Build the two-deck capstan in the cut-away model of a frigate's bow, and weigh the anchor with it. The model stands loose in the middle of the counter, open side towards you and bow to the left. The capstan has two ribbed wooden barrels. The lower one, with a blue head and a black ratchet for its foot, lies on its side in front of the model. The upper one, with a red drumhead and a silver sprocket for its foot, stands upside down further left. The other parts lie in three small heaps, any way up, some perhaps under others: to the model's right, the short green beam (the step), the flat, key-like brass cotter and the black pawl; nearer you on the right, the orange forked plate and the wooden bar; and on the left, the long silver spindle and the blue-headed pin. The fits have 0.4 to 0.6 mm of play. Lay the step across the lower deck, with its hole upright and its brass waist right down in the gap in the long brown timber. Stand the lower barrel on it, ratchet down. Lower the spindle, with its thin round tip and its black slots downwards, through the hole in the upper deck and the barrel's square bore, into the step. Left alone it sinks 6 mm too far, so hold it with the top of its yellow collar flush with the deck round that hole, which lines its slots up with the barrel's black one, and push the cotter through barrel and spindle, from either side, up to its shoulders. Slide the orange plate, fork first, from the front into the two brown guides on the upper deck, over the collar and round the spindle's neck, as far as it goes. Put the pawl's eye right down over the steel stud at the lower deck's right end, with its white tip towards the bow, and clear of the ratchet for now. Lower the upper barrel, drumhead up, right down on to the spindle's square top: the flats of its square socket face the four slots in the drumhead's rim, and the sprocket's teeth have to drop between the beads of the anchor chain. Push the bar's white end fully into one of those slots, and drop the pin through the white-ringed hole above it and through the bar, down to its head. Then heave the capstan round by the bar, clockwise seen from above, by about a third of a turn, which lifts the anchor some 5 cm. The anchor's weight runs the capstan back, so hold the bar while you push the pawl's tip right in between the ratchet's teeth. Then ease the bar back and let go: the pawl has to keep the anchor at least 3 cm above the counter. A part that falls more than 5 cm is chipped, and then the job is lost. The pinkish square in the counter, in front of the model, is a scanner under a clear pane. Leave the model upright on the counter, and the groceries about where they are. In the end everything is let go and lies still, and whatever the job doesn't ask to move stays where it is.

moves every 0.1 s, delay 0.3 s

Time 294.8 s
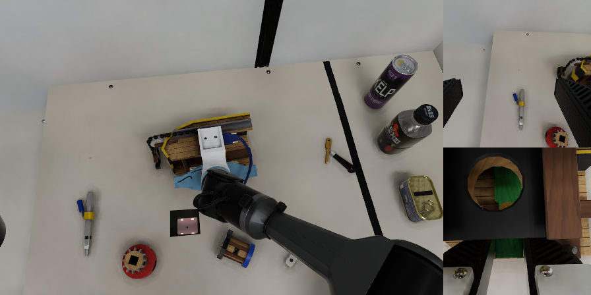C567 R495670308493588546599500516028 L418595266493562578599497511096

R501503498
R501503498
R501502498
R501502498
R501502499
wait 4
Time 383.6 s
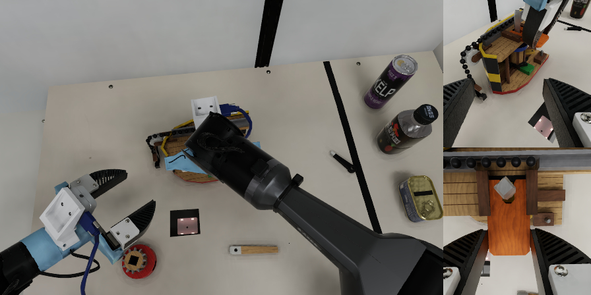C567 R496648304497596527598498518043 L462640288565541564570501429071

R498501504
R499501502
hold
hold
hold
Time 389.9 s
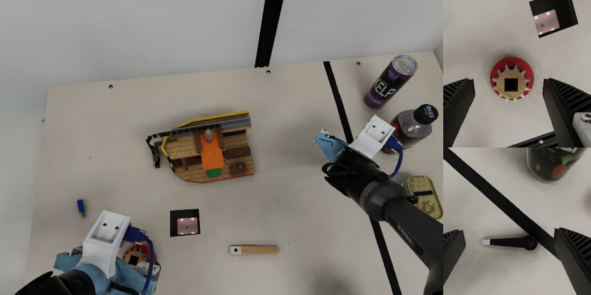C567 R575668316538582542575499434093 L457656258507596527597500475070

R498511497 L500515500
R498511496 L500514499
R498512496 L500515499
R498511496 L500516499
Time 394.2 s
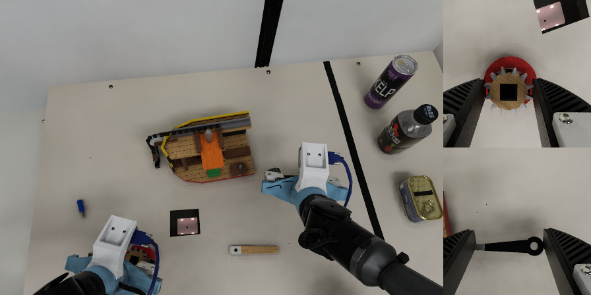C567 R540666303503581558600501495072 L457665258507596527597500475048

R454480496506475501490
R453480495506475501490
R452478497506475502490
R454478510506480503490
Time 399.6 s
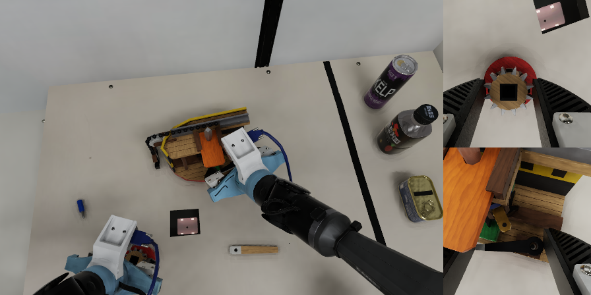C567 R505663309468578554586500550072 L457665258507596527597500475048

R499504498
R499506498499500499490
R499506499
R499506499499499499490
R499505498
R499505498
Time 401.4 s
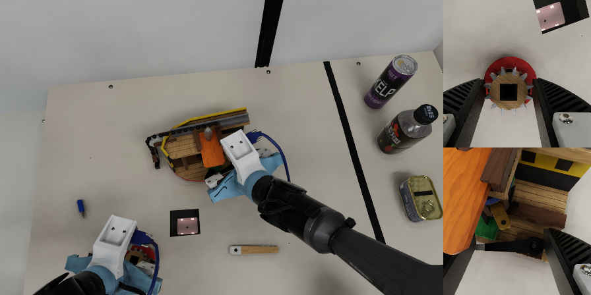C567 R504666309469579553586500551072 L457665258507596527597500475048

R500509499501500501490
R499510499
R499508499
R499506499
R499506499
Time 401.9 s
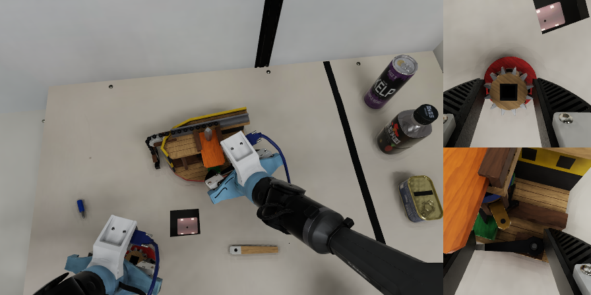C567 R505667309468578554586500551072 L457665258507596527597500475048

R499506498
R499506498
R499506498
R499506498
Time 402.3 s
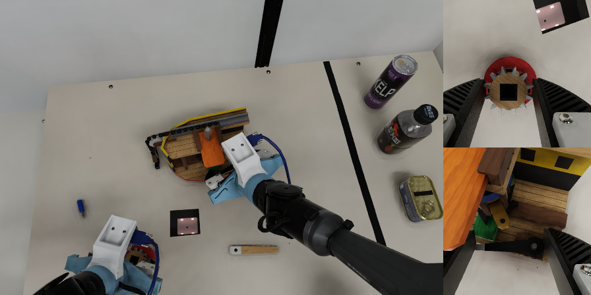C567 R504667309468577555586500550072 L457665258507596527597500475048

R499506498
R499506498
R500506499
R500505499
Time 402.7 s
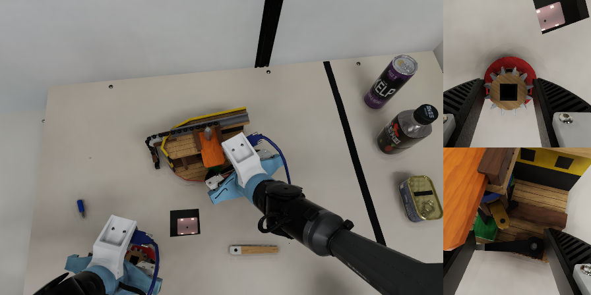C567 R504667309468577555586500551072 L457665258507596527597500475048

R500505499
R499505499
R499504499
R499504499
R500503499
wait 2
R500500500 L501487501500499499490
R500499501 L502473502500498497490
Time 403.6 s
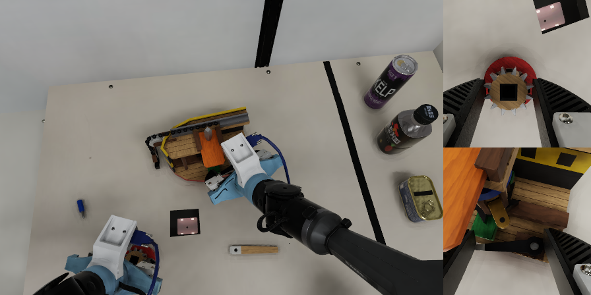C567 R504668309468577555586500551072 L457665258507596527597500475048

R501499501500501501514 L506466504501493491490
R500499501500501501509 L511464505502489484490
R500499500500501501507 L515468506503486479490
R502496501 L517471507503486477490
R505490496 L519471509504485476490
R507484490 L519472509505485476490
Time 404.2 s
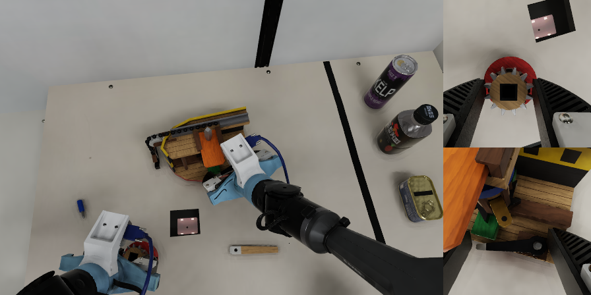C567 R504669309467578554586501551081 L459658259513595529598493481048

R513480481 L519472509505485476490
R518476476 L519472509505485476490
R521474471501503501500 L519472510505486476490
R523474468501504501500 L518471510505486476490
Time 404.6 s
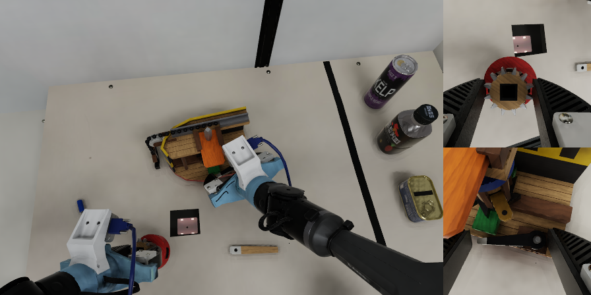C567 R505668307467578553586502551080 L464652261529589535596471496048

R518479476501504501500 L513476508504490482490
R517476477499507505500 L512476508504491483490
R517472475498510509500 L512476508504491483490
R516472475497511510500 L512476508504491483490
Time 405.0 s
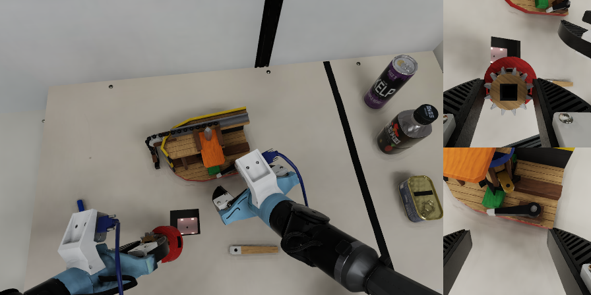C567 R510662297467578554587503549080 L469647264541580544587451508048

R516470474496512512504 L513473509505490480490
R516468473495513514500 L515471510505489478490
R513475479495511511500 L512474507505492482490
R512475480494511513500 L512472508504492480490
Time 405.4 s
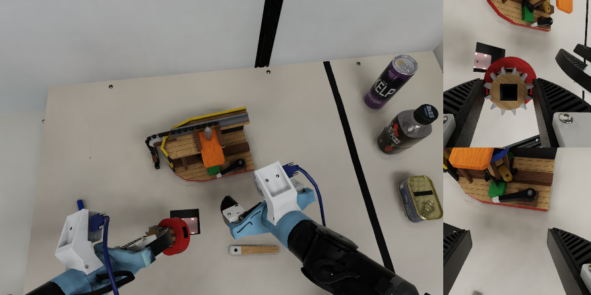C567 R514654289465576555590511542081 L472644266547572550578439515048

R511472479493511515500 L513471509505492479490
R510467479492513518500 L515469511505491475490
R509466480491513519500 L515467512505490474490
R505465484491513520505 L514467512504490473490
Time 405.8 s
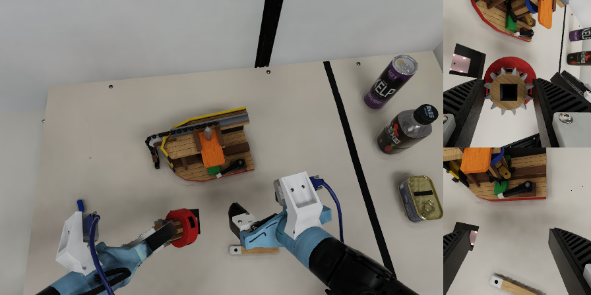C567 R518647283461574555592526530084 L475640269554562557564426520048

R503464486490513520505 L512468513504490472490
R501465489490513520500 L511470513503491472490
R499466490489513520500 L511471513503492472490
R497467493488513519500 L512471511504494473490
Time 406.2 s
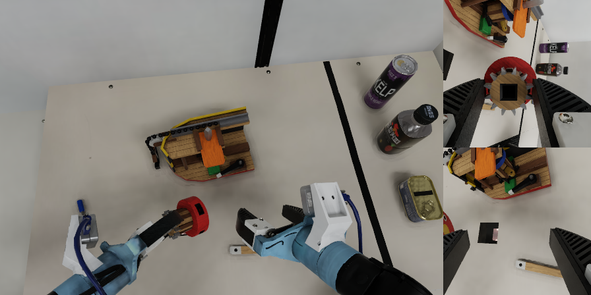C567 R519638276454571553588546513087 L480634272561545565541412522048

R495468494488512519500 L512471511504495473490
R492469497487512519500 L510471511503495472490
R489470498487512519500 L508471511502495472490
R486471501486511518505 L506476507503497481490
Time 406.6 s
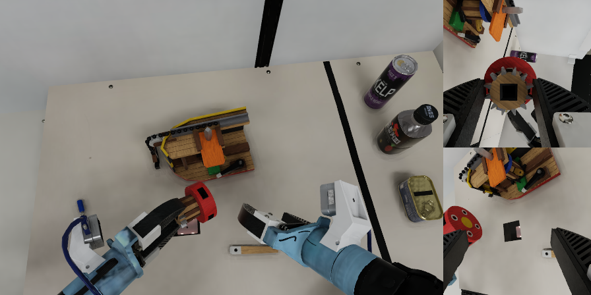C567 R518630274448568551577563494088 L484629276564527572513404524048

R484473503486511518505 L503481504503498489490
R482477505486510516500 L500486503503498494490
R483480505487509515500 L499489503502499496490
R485482505489507512500 L499490503502499497490
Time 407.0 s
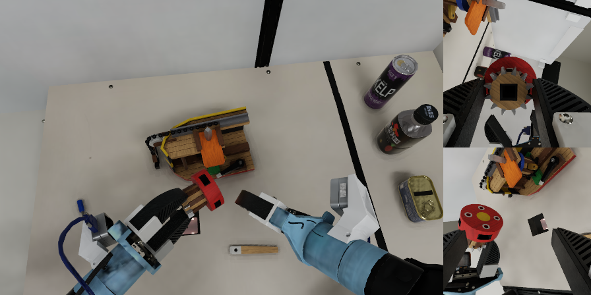C567 R514621275441564549561575475091 L487625278565511575490403523048

R487484504492505510500 L499490503501499498490
R489485504494504508500 L499490502
R491486503495504507500 L499491502
R492487503496503506500 L499493501
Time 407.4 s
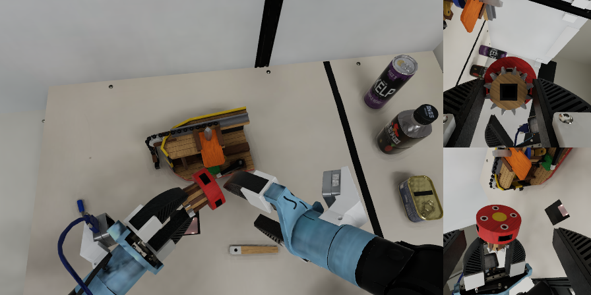C567 R508617277437563546548578459092 L487624278565509575487404523048

R492487503497503506500 L499495501
R491487503497502506500 L499497500
R491485503497502507500
R493486501499502505500
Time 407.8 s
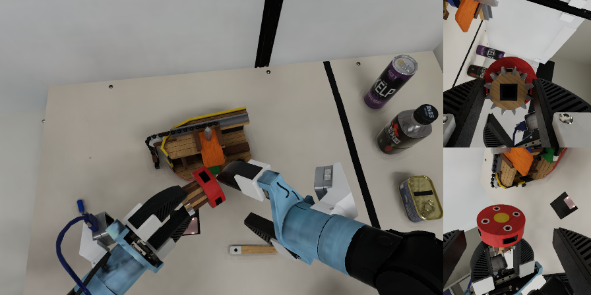C567 R506617278436564544542576451092 L487623279565508576486403522048

R496488501500501504500
R499489500501501503500
R500489500
R500489500
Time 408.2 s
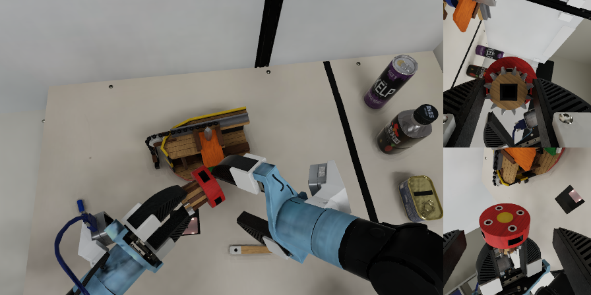C567 R503616279435563542538575446092 L487622279565508576486403522048

R500489500
R500491499
R500494499
R501497499
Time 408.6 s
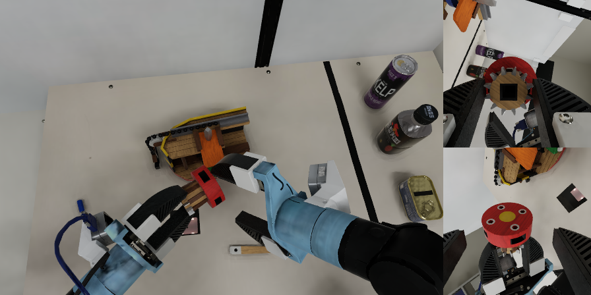C567 R503615279434562543537576446092 L487622279565508576486403522048

R501498498
R501498498
hold
hold
